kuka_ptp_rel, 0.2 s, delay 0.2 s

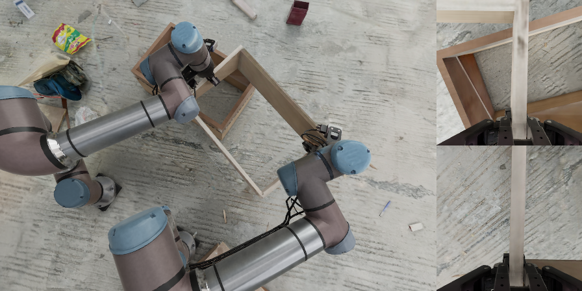R joints 56 -77 84 -111 -86 -14, 622 -472 314, 24 -9 -97, 31 95 -1, 18. L joints 60 -68 76 -112 -87 -10, 692 21 286, 24 -8 -97, 31 95 0, 18. Camera 345 -234 1038, 16 10 -98, 54 -84 0

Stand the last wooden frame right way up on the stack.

R: PTP_REL {A1 4.17, A2 1.65, A3 -2.04, A4 0.06, A5 -0.35, A6 2.16}
R: GRIP(0.0)
L: PTP_REL {A1 3.53, A2 -0.48, A3 0.81, A4 -0.61, A5 -0.20, A6 1.55}
L: GRIP(0.5)
